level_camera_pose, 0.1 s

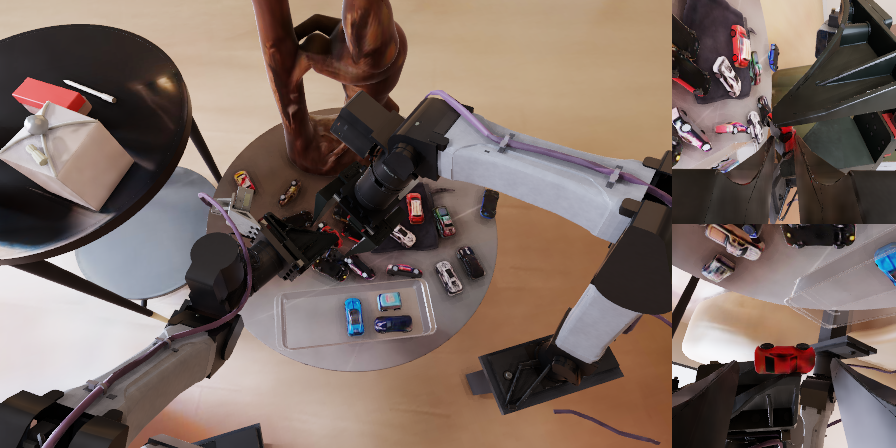R -4 584 259, -40 91 -10, 70 23 -67, 69. L -14 587 254, 68 19 71, 33 -94 -6, 14. Camera 738, 0 90 43, 100 0 0
R499646315460591490570523433069 L496647314568519571533406494014

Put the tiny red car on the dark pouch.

R500647316462592492570523433070 L496647314568519571533406494000
